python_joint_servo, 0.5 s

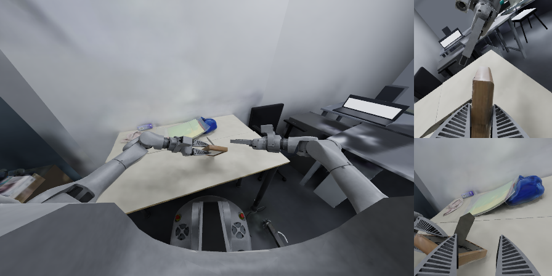R joints -80 -37 4 -97 41 -45 47, 341 -156 177, 55 77 -32, 64 -63 -44, 63. L joints 64 39 28 -84 -2 -19 -56, 307 7 141, 27 -86 -43, -84 1 -54, 32. Base. Camera -233 25 617, 81 -1 -59, -2 -100 -1
right.servo_j([-1.391, -0.654, 0.061, -1.690, 0.723, -0.782, 0.819])
right.gripper.move(0.063)
left.servo_j([1.109, 0.673, 0.482, -1.461, -0.029, -0.337, -0.980])
left.gripper.move(0.032)
base.move(0.000, 0.000, 0.000)

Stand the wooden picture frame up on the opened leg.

right.servo_j([-1.384, -0.728, 0.069, -1.776, 0.681, -0.831, 0.773])
right.gripper.move(0.065)
left.servo_j([1.094, 0.611, 0.446, -1.346, -0.248, -0.167, -1.082])
left.gripper.move(0.000)
